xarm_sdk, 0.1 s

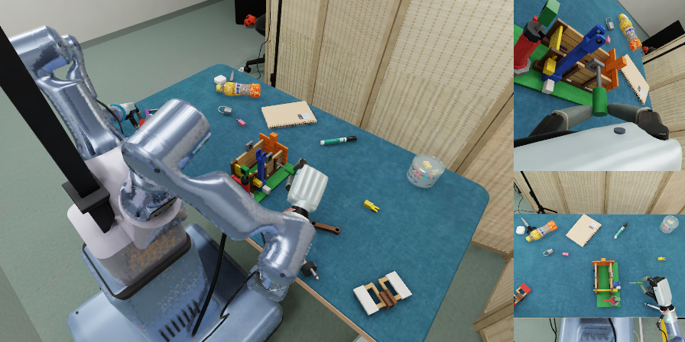R 345 -213 171, 42 79 -45, 72 1 70, 15, tips -6 77 132, -4 117 138, -12 86 85, -30 85 81, -49 91 78. L 241 487 22, 30 -18 -94, 52 86 0, 64, tips -8 53 136, -7 137 144, 5 86 86, 23 87 81, 41 93 79. Camera -130 -521 780, 49 47 -73, 68 -73 0
right.set_servo_cartesian([345.1, -213.3, 170.7, 122.6, -33.9, 132.0])
right.set_gripper_position(130)
right.move_thumb(-5.8, 77.0, 131.6)
right.move_index(-3.9, 116.9, 138.4)
right.move_middle(-12.1, 86.0, 85.1)
right.move_ring(-30.1, 85.5, 80.6)
right.move_little(-49.2, 91.0, 77.9)
left.set_servo_cartesian([241.3, 486.5, 22.2, -179.9, 20.2, 149.0])
left.set_gripper_position(548)
left.move_thumb(-8.3, 53.4, 136.1)
left.move_index(-7.3, 136.9, 144.4)
left.move_middle(4.7, 86.0, 85.6)
left.move_ring(22.6, 87.0, 81.0)
left.move_little(41.2, 93.4, 78.5)

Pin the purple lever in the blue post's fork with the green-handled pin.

right.set_servo_cartesian([345.1, -213.2, 170.7, 122.6, -34.0, 132.1])
right.set_gripper_position(0)
right.move_thumb(-5.8, 76.9, 131.7)
right.move_index(-3.9, 116.5, 138.2)
right.move_middle(-12.1, 85.9, 85.2)
left.set_gripper_position(161)
left.move_ring(22.6, 87.0, 81.1)
